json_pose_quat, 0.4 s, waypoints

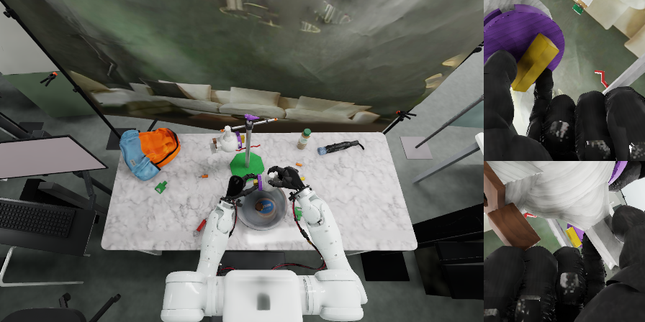R 443 -72 315, -2 95 -32, -98 -8 -17, 20, tips -20 -149 180, -16 -169 173, -14 -128 91, -2 -131 77, 6 -133 70. L 447 -16 245, 8 -100 1, 97 8 21, 27, tips -33 146 195, -17 171 192, -29 126 96, -17 127 82, -2 122 75. Camera 47 55 1313, 43 -1 -90, -1 -100 0
{"right": {"position": [0.443, -0.072, 0.315], "rotation": [0.444, -0.628, 0.514, 0.379], "gripper": 0.020, "thumb": [-0.020, -0.149, 0.180], "index": [-0.016, -0.169, 0.173], "middle": [-0.014, -0.128, 0.091], "ring": [-0.002, -0.131, 0.077], "little": [0.006, -0.133, 0.070]}, "left": {"position": [0.447, -0.016, 0.245], "rotation": [0.571, 0.530, 0.464, -0.422], "gripper": 0.027, "thumb": [-0.033, 0.146, 0.195], "index": [-0.017, 0.171, 0.192], "middle": [-0.029, 0.126, 0.096], "ring": [-0.017, 0.127, 0.082], "little": [-0.002, 0.122, 0.075]}}

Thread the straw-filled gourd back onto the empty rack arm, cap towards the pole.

{"right": {"position": [0.451, -0.075, 0.318], "rotation": [0.443, -0.626, 0.516, 0.381], "gripper": 0.000, "thumb": [-0.020, -0.150, 0.180], "index": [-0.016, -0.170, 0.174]}, "left": {"position": [0.446, 0.011, 0.251], "rotation": [0.573, 0.528, 0.462, -0.424], "gripper": 0.032, "thumb": [-0.034, 0.146, 0.195], "index": [-0.016, 0.170, 0.192]}}
